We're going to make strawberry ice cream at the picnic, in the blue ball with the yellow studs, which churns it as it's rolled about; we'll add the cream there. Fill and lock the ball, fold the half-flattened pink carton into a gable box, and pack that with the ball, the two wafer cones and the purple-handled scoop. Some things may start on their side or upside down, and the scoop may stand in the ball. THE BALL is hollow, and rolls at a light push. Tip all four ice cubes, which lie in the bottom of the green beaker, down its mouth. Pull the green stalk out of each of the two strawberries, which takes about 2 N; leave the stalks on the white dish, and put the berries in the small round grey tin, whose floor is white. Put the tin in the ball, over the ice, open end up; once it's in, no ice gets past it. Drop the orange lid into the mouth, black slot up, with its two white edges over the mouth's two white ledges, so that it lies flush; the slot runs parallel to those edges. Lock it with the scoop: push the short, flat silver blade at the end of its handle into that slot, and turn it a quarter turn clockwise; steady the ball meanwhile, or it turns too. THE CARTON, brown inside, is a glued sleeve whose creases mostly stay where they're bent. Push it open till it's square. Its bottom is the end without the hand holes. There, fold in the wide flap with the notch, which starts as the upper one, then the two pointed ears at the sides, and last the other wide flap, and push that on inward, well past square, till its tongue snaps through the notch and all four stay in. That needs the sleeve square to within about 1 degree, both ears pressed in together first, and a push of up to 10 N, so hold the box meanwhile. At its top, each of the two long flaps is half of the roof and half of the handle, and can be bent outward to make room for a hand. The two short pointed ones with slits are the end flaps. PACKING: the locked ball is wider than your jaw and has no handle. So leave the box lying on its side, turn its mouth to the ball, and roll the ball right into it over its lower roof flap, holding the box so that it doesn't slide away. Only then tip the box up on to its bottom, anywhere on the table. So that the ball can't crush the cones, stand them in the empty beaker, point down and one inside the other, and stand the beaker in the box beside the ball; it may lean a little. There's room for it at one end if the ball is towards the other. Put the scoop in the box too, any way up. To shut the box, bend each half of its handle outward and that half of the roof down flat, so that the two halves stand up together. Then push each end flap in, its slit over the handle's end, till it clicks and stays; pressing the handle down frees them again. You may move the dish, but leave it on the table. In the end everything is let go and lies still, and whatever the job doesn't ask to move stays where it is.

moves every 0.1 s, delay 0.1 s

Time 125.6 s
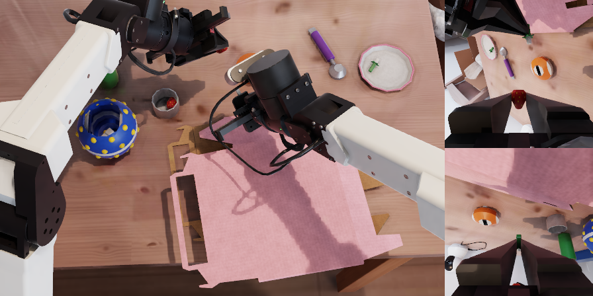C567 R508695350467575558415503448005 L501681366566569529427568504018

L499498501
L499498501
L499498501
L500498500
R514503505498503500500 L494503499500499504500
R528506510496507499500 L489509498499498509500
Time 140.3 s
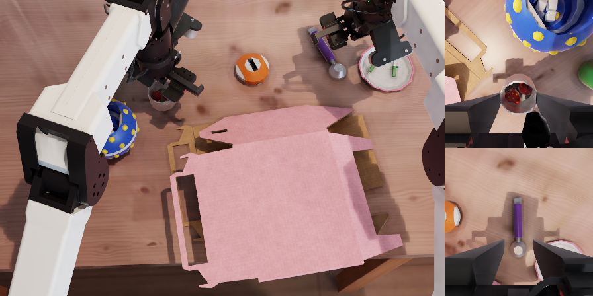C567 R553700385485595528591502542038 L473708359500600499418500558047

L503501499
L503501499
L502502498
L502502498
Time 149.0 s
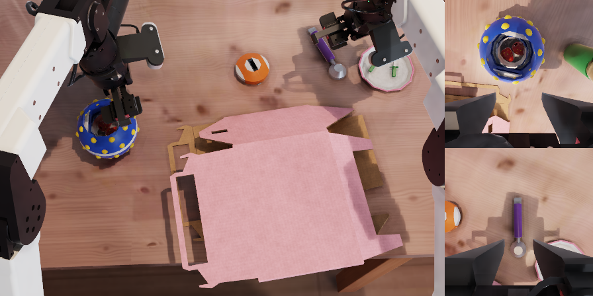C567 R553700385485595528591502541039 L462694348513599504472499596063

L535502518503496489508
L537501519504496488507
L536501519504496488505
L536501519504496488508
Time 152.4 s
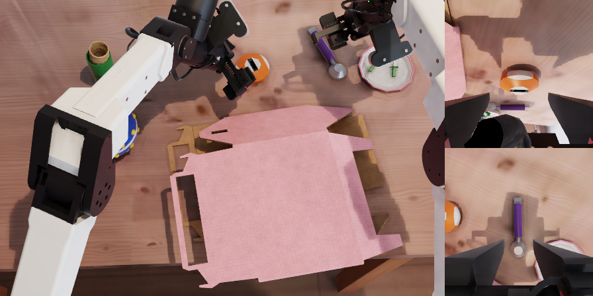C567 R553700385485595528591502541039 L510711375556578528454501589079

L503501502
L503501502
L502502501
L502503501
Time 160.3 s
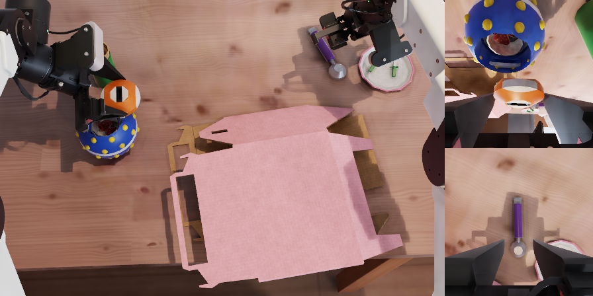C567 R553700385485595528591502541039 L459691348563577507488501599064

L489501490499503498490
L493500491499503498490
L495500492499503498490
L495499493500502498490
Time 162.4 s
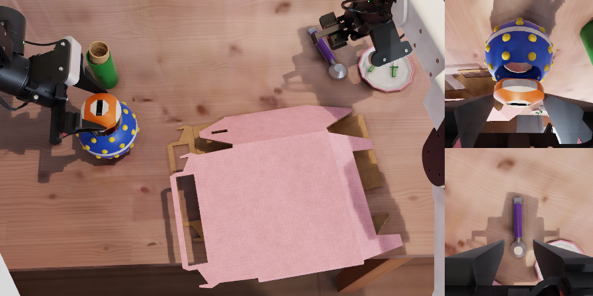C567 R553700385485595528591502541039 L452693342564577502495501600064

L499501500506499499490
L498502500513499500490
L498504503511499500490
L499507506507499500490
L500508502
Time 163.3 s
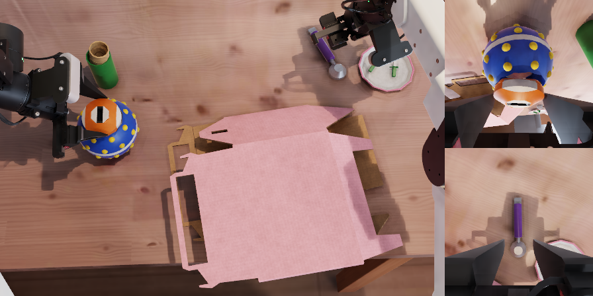C567 R553700385485595528591502541039 L451696341564576511494490599064

L500504502484500500490
L500507500486500500490
L500507497492500501490
L499507495495500502515
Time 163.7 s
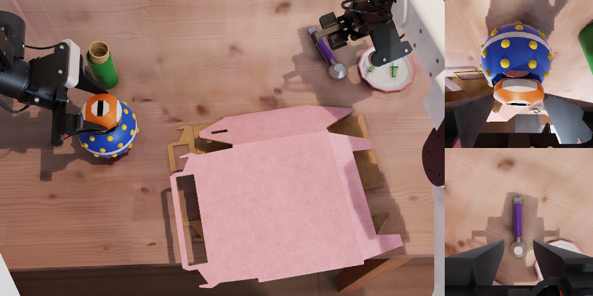C567 R553700385485595528591502541039 L451695343566575504494500600064

L498508495496500502515
L498507496497500502512
L499504498
L499504499
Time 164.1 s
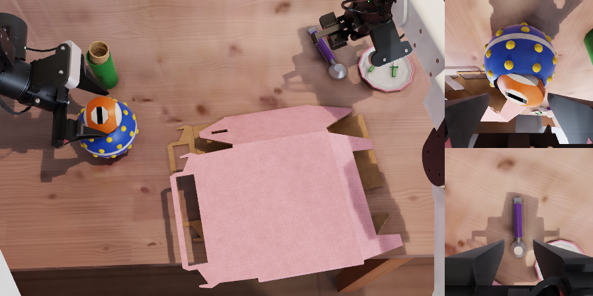C567 R553700385485595528591502541039 L452696342566575501494504600077

L498504499
L498503499
L498494499
L498486499
L499489499
L499496498
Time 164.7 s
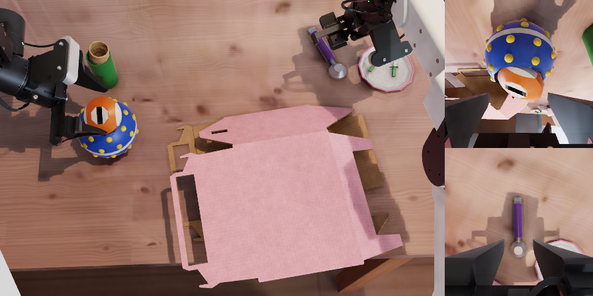C567 R553700385485595528591502541039 L452693342566575501494504600078

L498501498
L498501498
L499501499
L498501499
L498501499
L498502499
L499502499
L498502499
L498502499
L498501499
L498501499
L498501499
L498501499
L498502499
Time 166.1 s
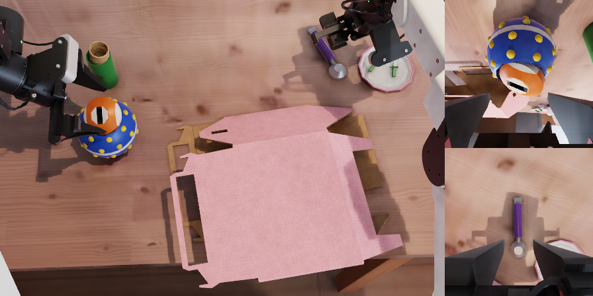C567 R553700385485595528591502541039 L452693342566575501494504600078

L499502500
hold
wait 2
L500500500500493502500
L500500501499485503500
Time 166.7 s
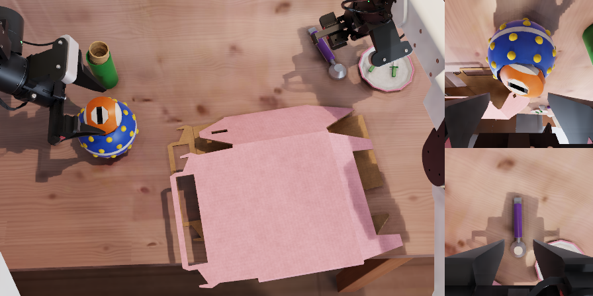C567 R553700385485595528591502541039 L451693342565576501493505600078

L499498503500481503500
L499498505500480503500
L498498504500479503500
L499498504500479503500
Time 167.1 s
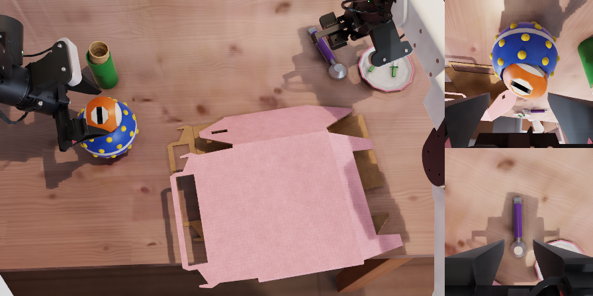C567 R553700385485595528591502541039 L451693341561578512474505597078

L498498505500479503500
L499498506500479502500
L498498505500479502500
L498498505500479503500
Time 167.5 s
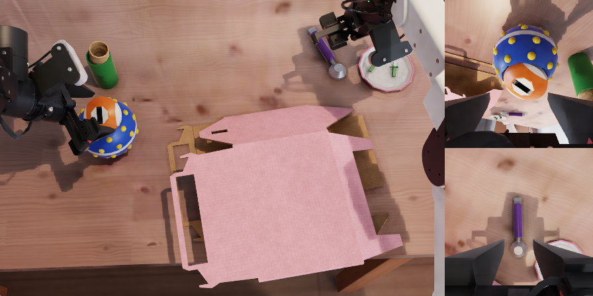C567 R553700385485595528591502541039 L451692341552581527448505585078

L498497505500479503500
L498497505500479503500
L497497505501479503500
L497497505501479503500
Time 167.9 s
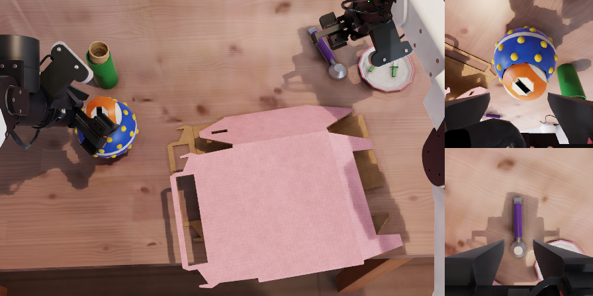C567 R553700385485595528591502541039 L451692341541584537429504570078

L497497505501479503500
L497497505501478503500
L497497505501486502500
L497497505502493500500
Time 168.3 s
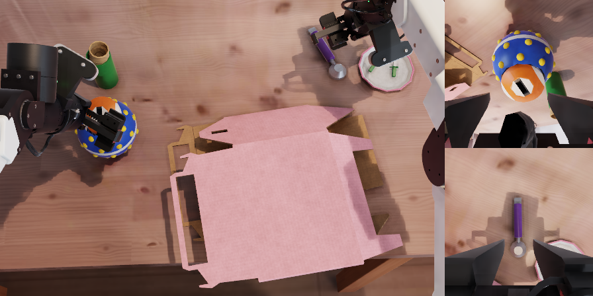C567 R553700385485595528591502541039 L451692341528586544414502551078

L498497504502498500500
L499497504
L499497504
L499497504
L499497504
L499497504
L499497504
L499497504
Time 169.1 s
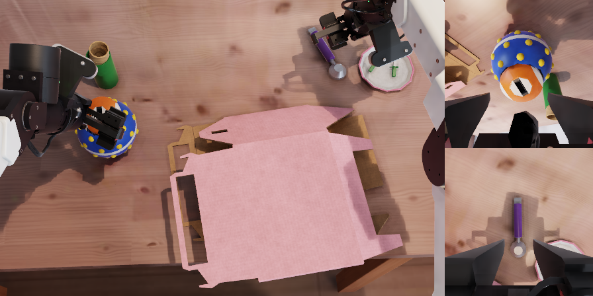C567 R553700385485595528591502541039 L451692342526586545412501548078

L499498503
hold
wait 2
L500506501
L501513502
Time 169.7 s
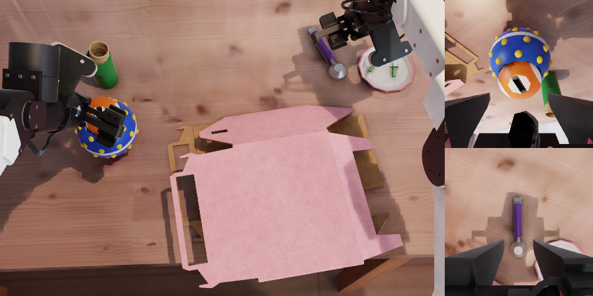C567 R553700385485595528591502541039 L451691343526585546412501548078

L501516501
L501515501
L501511501
L501509500
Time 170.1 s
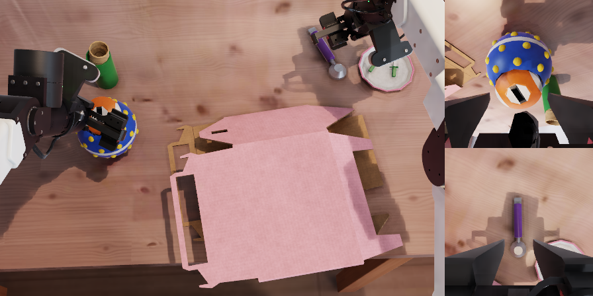C567 R553700385485595528591502541039 L451696343525585546412500548078

L501506499500499500492
L501504499500499500492
L501502499500500500484
L501501500500500500484
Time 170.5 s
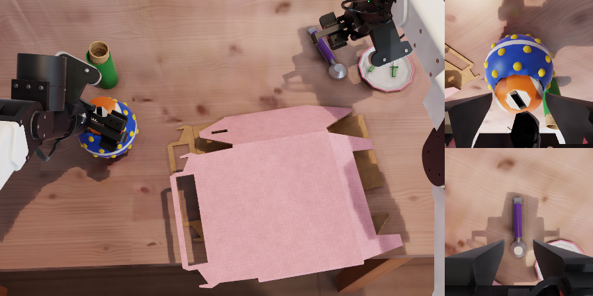C567 R553700385485595528591502541039 L451698343525585547412500547069

L501501499499500500484
L501501499499500500484
L501501499499500500492
L501501499500501500492
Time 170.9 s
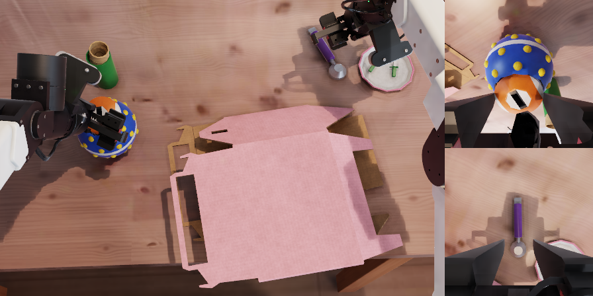C567 R553700385485595528591502541039 L451697343525585547412500547064

L501498499499501501492
L501495499
L501494499496504505490
L500496498493506509490
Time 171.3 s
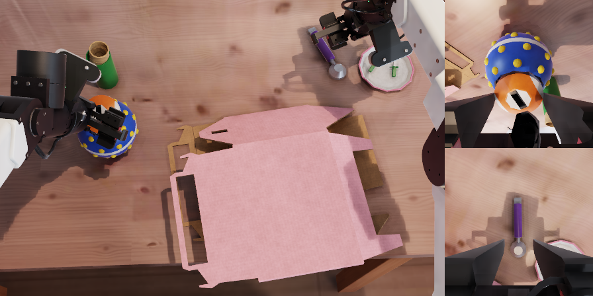C567 R553700385485595528591502541039 L451696343524585546412500547064

L500498497492507511490
L499500494491507511490
L499499494491507511490
L498498495490508511490
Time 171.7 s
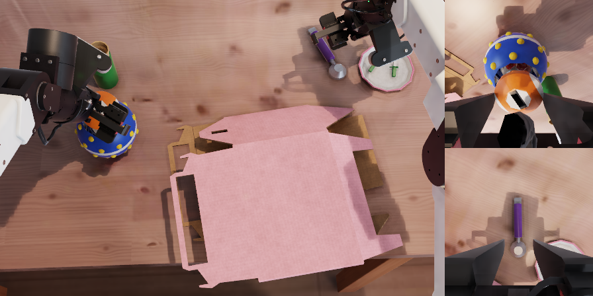C567 R553700385485595528591502541039 L450694344517591537416494554064

L499500495493505507490
L499503494496503503490
L500503496
L501502497
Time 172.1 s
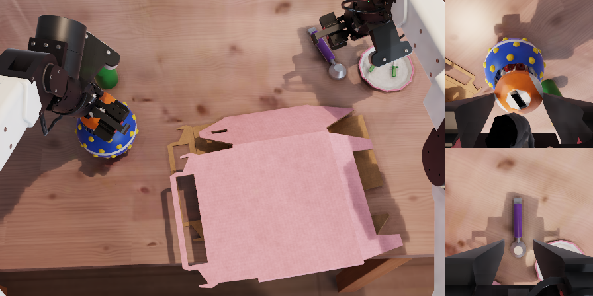C567 R553700385485595528591502541039 L450693343512595531419491558064

L501502498
L501502498
L501502498
L501502498
L501502498
L501501498
hold
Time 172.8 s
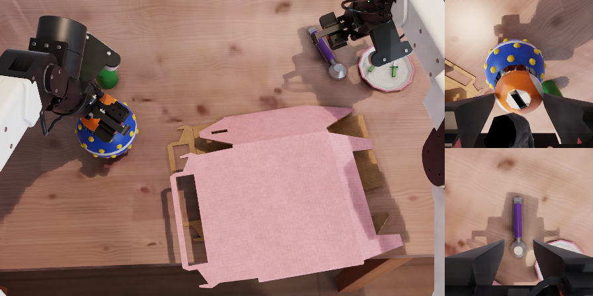C567 R553700385485595528591502541039 L450693343511595530419491559064

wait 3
L501503500
L501506501499499500490
L501506500
L500503499
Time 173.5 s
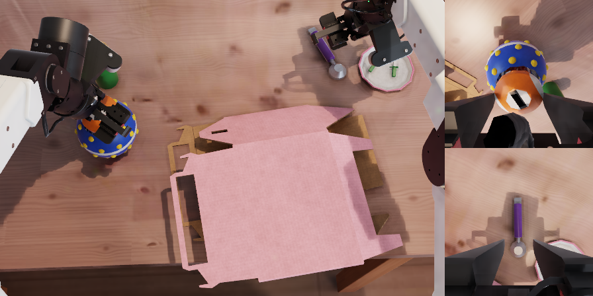C567 R553700385485595528591502541039 L450695342511595529420492559064

L500500498
L500499498
L500499499497499501490
L499501500493499501490
